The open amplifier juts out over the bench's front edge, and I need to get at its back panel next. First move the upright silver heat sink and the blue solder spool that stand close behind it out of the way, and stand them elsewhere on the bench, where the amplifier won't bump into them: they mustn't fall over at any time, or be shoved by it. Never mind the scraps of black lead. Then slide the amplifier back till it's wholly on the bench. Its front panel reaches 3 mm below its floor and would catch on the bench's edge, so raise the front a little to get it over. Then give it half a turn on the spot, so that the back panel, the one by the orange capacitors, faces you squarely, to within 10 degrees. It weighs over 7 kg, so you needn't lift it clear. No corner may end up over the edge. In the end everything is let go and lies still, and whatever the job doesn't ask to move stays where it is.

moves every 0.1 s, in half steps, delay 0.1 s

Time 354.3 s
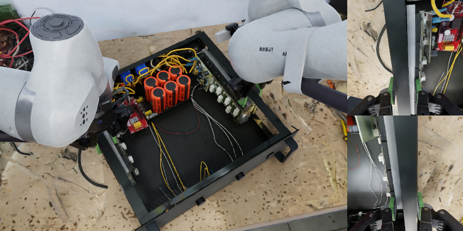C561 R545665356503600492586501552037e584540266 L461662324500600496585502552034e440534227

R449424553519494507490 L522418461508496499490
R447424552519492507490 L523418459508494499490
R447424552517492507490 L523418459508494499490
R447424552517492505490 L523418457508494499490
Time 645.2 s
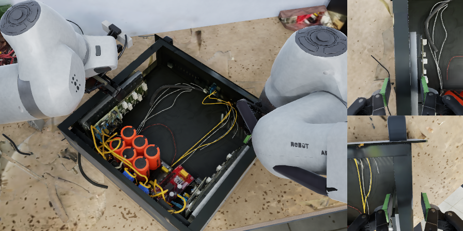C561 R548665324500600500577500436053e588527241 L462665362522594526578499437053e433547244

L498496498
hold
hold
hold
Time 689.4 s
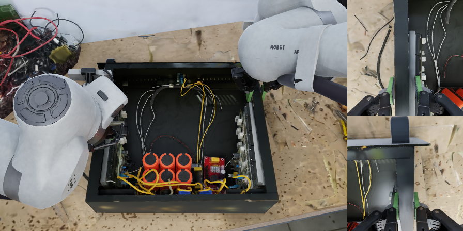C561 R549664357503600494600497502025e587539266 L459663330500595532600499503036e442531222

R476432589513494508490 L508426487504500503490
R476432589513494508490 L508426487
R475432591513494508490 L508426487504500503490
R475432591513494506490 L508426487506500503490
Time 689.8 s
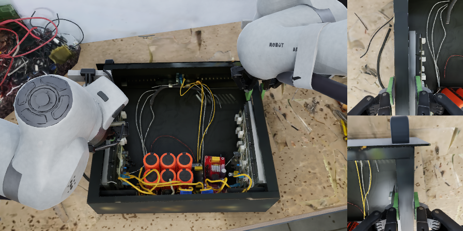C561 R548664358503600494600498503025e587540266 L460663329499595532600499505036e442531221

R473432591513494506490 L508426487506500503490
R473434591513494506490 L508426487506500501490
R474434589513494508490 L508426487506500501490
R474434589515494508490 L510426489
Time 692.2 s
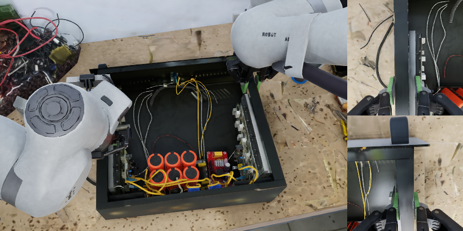C561 R546664364503600493599498512025e586543270 L461662326496595532599499514036e442530219

R487480530513496506490 L500478500
R487480528513496506490 L500478500
R490486523509496506490 L500484500
R491490519509496506490 L498488500
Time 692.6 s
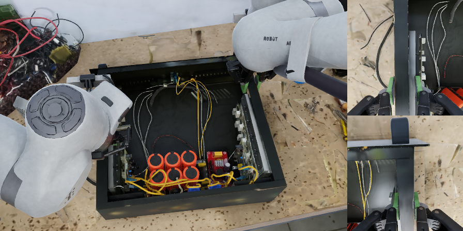C561 R546664364503600496599498513025e586542269 L461662326496595532599500514036e442530219

R494492513507496505490 L498492502
R494496509505498505490 L498496502
R495500503506498503490 L498500502
R498504500 L496504501
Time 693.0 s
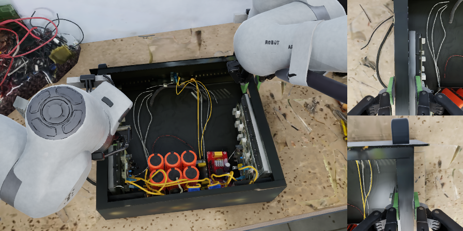C561 R546664364502600498599498513025e586541269 L461662326495594533599500514036e442530219

R498504500 L496504501
R498504500 L496504501
R498504500 L496504501
R498504500 L496504501
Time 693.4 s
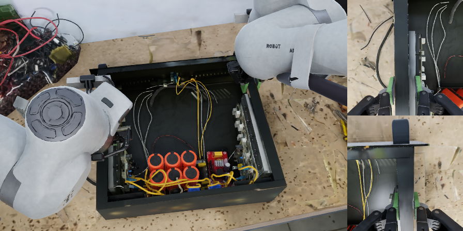C561 R546664364501600500599499513025e587541268 L461662326495594533599500514036e442530219

R498504500 L496504501
R498504500 L496504501
R498504500 L496504501
R498504500 L496504501
R498504500 L496504501
R498504500 L496504501
R498504500 L496504501
R498504500 L496504501
R498504500 L496504501
R498496500 L498496502
R500490502 L500488502
R500484502 L499480504
R499478504 L501474506
R497472508 L501468504
R496466514498498502490 L501462504
R495462517 L503456505
R495456521 L503450505
R494450525 L503444505
R491444529 L503438505
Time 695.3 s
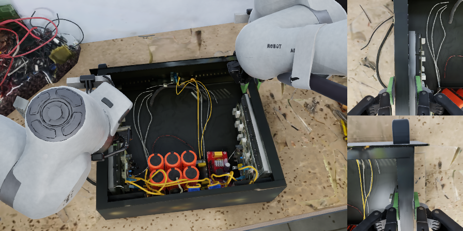C561 R546664364501600500599499513025e587541268 L461662326496594533599500514036e442530219

R491438533 L505430505
R490432537 L505424505
R490432539 L505424505
R489432541 L506426503
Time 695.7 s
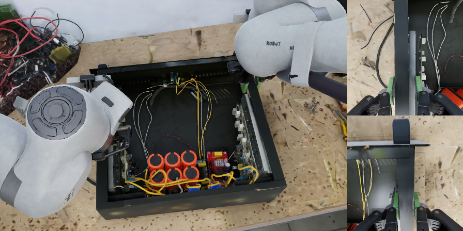C561 R546664364502600498599499514025e587541269 L461662326495594533599500515036e442530219

R489432543 L506426501
R488432547 L506426499
R488432549 L507426497
R488432551505500505490 L507426495
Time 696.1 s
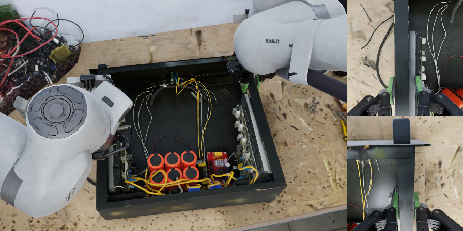C561 R546664364502600497599498514025e587542269 L461662326495594532599500515036e443530219

R488432553505500505490 L507426493
R485432554505500505490 L507426493
R485432556505500505490 L508426491
R483432558507500505490 L508426489
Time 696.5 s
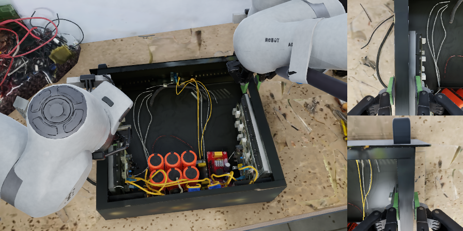C561 R546664364502600497599498514025e587542269 L461662326495594532599500515036e443530219

R482432560507500505490 L508426487
R480432562507500505490 L510426487
R480432564507500505490 L510426485
R477432565507500505490 L511426483
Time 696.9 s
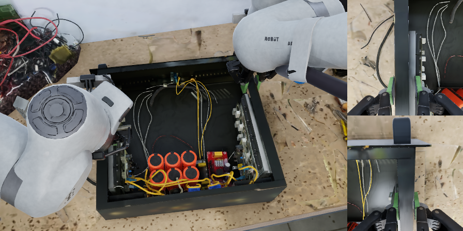C561 R546664364502600496599498515025e587542270 L461662326495594532599500515036e443530219

R477432567509502506490 L511426483
R475432569509502506490 L511426482
R475432571511500506490 L513426480504502501490
R472432573511500506490 L513426480
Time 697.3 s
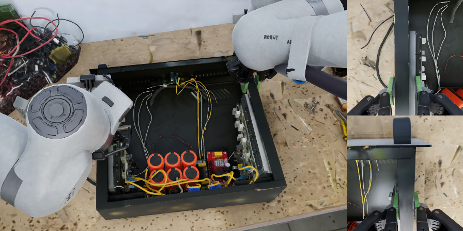C561 R546664364503600495599498515025e587543270 L461662326495594532599500515036e443530219

R472432575511500506490 L514426478504500501490
R472432575511500506490 L513426480
R472432576511498506490 L513426480
R472432576511498506490 L513426480504500501490
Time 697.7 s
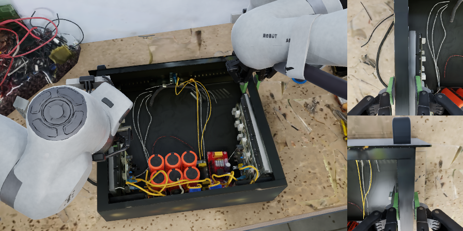C561 R546664364503600494599498516025e586543270 L461662325495595532599500516036e442530218

R471432578511498506490 L515426482
R471432578513498506490 L515426482504500501490
R469432580513498506490 L515426484504498501490
R469432580513498506490 L515426484
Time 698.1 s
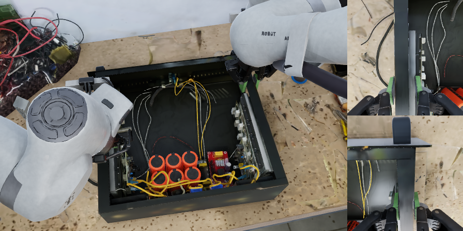C561 R545664365503600494598498517025e586544271 L461662324495595532598499518036e442529218

R469432582513498506490 L515426484
R469432582513498506490 L515426484506498501490
R469432582513498506490 L515426484
R467432582515498506490 L514426486
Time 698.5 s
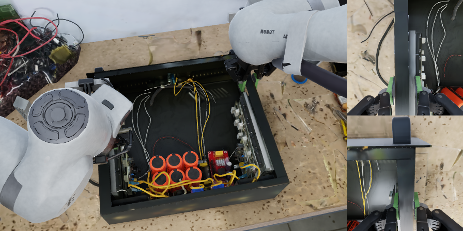C561 R545664365503600493598499519025e586544272 L462662323495595531598499520036e442529217

R467434582515498506490 L514426486506498503490
R467434582515496504490 L514426488
R466434584515496504490 L516426488
R466434584515496504490 L516426488506498501490
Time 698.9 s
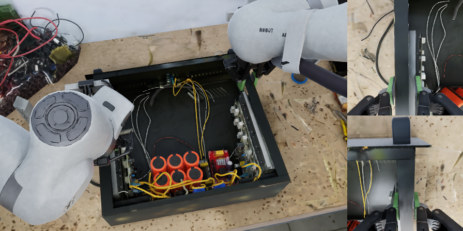C561 R544664366503600493598499521025e586545272 L462662322494595531598499521036e442529217

R473444571515498504490 L511440492
R500500500500500500490 L500500500500500500490
hold
hold
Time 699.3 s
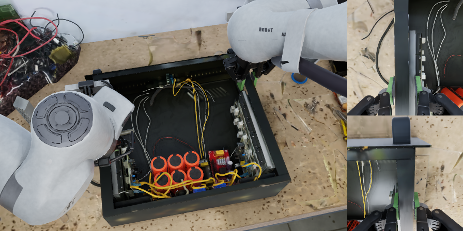C561 R544664366502600493598499521025e586545272 L462662322494595531598499522036e442529217

hold
R500500500500500500539 L500500500500500500527
R500500500500500500539 L500500500500500500527
R500500500500500500539 L500500500500500500527
R494498499500500500529 L500498502500502500520
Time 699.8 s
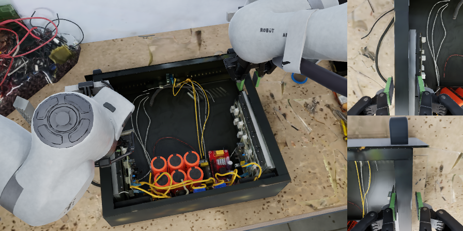C561 R546664366503600493598499521041e586545273 L462663321494595531597499523049e443529217

R484494497500500500515 L494494509502504502508
R482494497 L492492513
R484494497 L490492511
R488494500 L490492511
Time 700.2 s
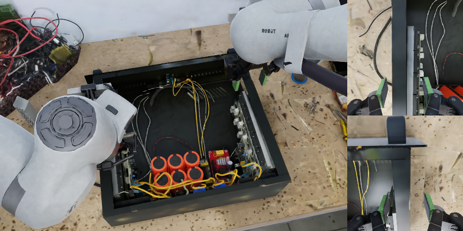C561 R545664366503600493598499521064e587545273 L463663321494595531597499522063e443529217

R494494501 L491494509
R497494504 L493496507
R501494504 L497498504
R502496502
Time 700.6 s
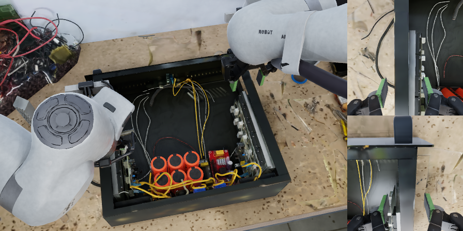C561 R544664366503600494597499522064e586545272 L462662322494595532597499523063e442529217

hold
R502474498 L500476498
R502450498 L500452498
R503424496 L499424496
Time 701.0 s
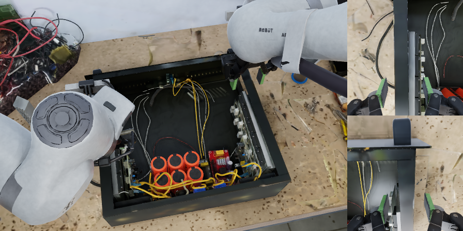C561 R544662367503600494598499521064e586544272 L462661323494594532598499521063e442529216

R503406494 L498404489
R520396489 L481392477
R535392483 L465388464496496497500
R565398476497500506500 L437392447497496495500
